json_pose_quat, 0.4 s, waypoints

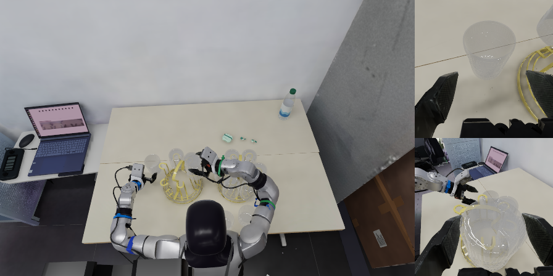R 318 44 278, 38 86 -35, 91 -41 -2, 70. L 377 283 97, 79 -26 -56, -30 -95 1, 81. Camera -129 -6 1128, 55 -1 -83, -6 -100 -3
{"right": {"position": [0.318, 0.044, 0.278], "rotation": [0.314, -0.694, -0.442, -0.474], "gripper": 0.070}, "left": {"position": [0.377, 0.283, 0.097], "rotation": [0.078, 0.872, -0.133, 0.464], "gripper": 0.081}}

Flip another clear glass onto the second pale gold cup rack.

{"right": {"position": [0.319, 0.049, 0.255], "rotation": [0.285, -0.709, -0.423, -0.487], "gripper": 0.055}, "left": {"position": [0.420, 0.271, 0.072], "rotation": [0.077, 0.873, -0.131, 0.464], "gripper": 0.082}}
